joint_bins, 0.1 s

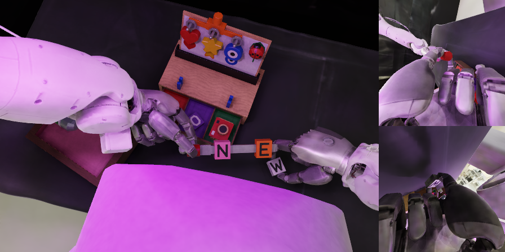R joints 107 -43 -69 96 -71 -33 25, 334 -150 47, -25 43 -87, -86 -51 0, 31, tips -49 -75 199, -46 -116 198, -26 -77 97, -6 -78 92, 12 -86 82. L joints 131 -28 -70 115 9 4 -2, 304 44 171, -56 -72 -42, 49 12 -86, 18, tips -44 83 193, -43 113 194, -27 81 95, -5 83 90, 13 89 80. Camera 174 24 794, 27 6 -96, 21 -98 0

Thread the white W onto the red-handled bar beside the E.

128 128 128 128 128 128 128 0 128 128 128 128 128 128 128 128 128 128 128 128 128 128 128 126 116 121 125 133 143 126 0 128 128 128 128 128 128 128 128 128 128 128 128 128 128 128
